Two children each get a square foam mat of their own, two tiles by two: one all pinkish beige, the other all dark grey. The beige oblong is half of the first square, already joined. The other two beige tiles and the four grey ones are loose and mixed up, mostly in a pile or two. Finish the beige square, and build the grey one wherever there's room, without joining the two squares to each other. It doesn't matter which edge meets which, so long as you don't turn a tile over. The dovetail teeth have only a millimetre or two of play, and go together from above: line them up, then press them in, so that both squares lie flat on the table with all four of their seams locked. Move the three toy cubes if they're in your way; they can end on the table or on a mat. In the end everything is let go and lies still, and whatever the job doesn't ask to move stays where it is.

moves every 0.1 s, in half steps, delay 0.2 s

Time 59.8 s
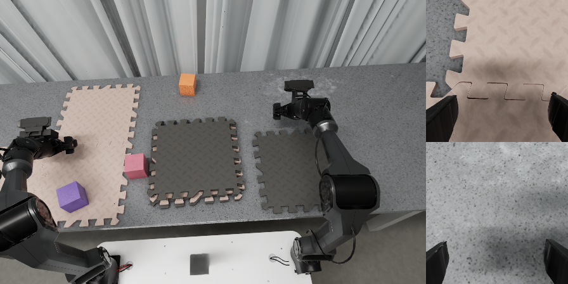C558 R559681396495581559600502505087 L367681364493577563599500511087

R424492513 L523464454506488501500
R425492511502498496500 L523466454506488501500
R427490511503498494500 L523470454506488501500
R427490507505498494500 L521472452506488501500
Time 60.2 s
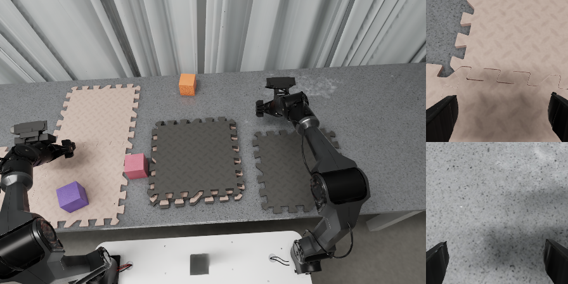C558 R547680398495581558600503505087 L370675357489575565599500517087

R427490505505500494500 L521474452504486502500
R428492501505500494500 L519476454504486502500
R428492501503500494500 L519476454504486502500
R430492499503498494500 L517480453506486503500
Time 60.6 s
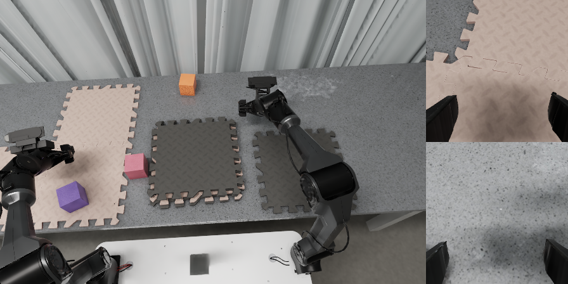C558 R530680398494581558600504506087 L375668348483571568597499525087

R430492497505498492500 L517480453506486503500
R432494493505500492500 L517484453504484502500
R433494491505500492500 L517484453504484504500
R462492496505500492500 L505494470502488504500
